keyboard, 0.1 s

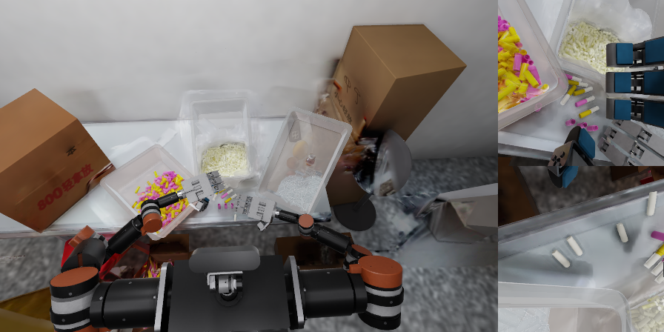R 56 1315 520, 22 94 25, 62 6 -78, 134, tips -102 -37 149, -160 -195 131, -131 -214 128, -101 -230 127. L -172 1165 572, -8 92 37, 58 -26 77, 25, tips -99 68 134, -93 106 130, -66 119 127, -38 132 120. Camera 1370, 1 84 53, 100 -1 0

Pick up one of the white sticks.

R> d2 f1 s1 k2 e2 j1 z4 L> z2
